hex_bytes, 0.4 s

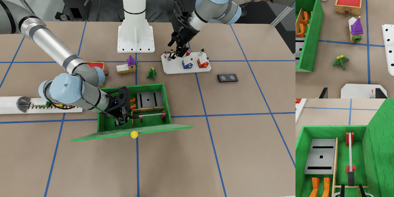R -58 577 184, 47 88 5, 12 0 -99, 29. L 151 534 526, -41 91 -6, -14 0 99, 88. Camera 707, 4 91 42, 100 -5 0

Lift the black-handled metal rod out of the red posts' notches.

8018038B6800800800A85800800800800800800000
